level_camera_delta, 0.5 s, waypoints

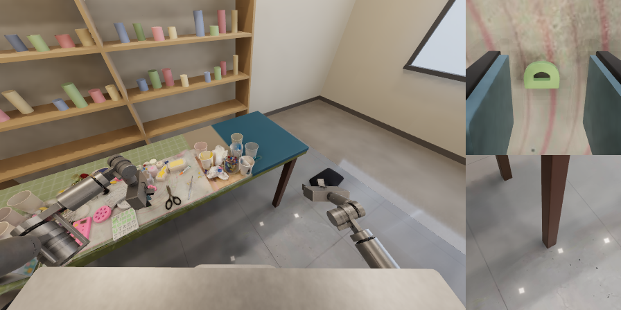R 396 676 461, -1 66 75, 100 1 0, 82. L -420 689 394, 1 100 0, 33 0 -94, 27. Base. Camera 726, -1 69 72, 100 1 0

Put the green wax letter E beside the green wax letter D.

R500500500 L398478445500454500493 B500500499
